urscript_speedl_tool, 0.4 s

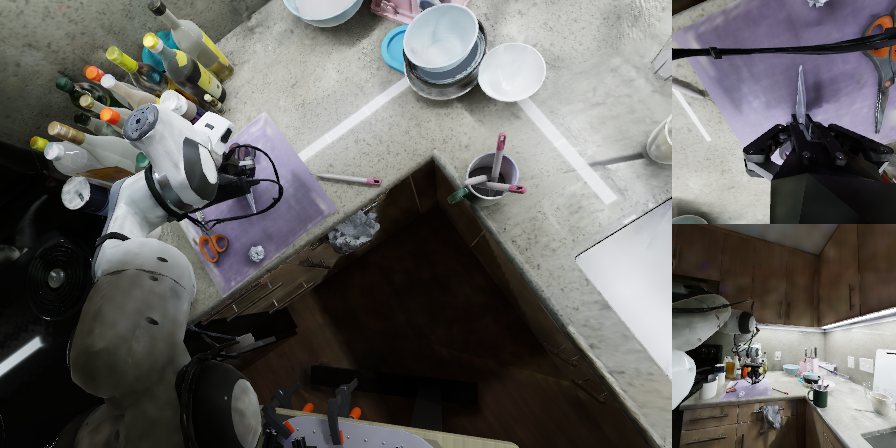R -445 823 243, 1 100 -3, -97 0 -26, 19. Camera 852, -25 96 15, 97 26 0

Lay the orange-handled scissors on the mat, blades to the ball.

speedl(in_tool([0.000, 0.000, 0.011, -0.01, 0.01, 0.00]), a=5)
rq_move(255)
